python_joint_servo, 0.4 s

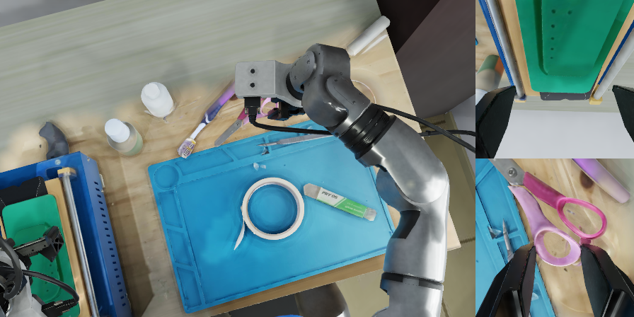R joints -92 -45 61 29 21 49 74, 363 -109 54, 10 32 -94, 95 -31 0, 33. L joints -157 100 -123 14 1 -86 -73, 247 270 160, 41 2 -91, -5 100 -1, 79. Camera 165 8 760, 18 -5 -98, -29 -96 0
right.servo_j([-1.607, -0.790, 1.070, 0.511, 0.369, 0.849, 1.286])
right.gripper.move(0.033)
left.servo_j([-2.735, 1.737, -2.141, 0.240, 0.021, -1.505, -1.273])
left.gripper.move(0.079)

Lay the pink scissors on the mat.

right.servo_j([-1.583, -0.766, 1.067, 0.244, 0.401, 0.904, 1.249])
right.gripper.move(0.000)
left.gripper.move(0.080)
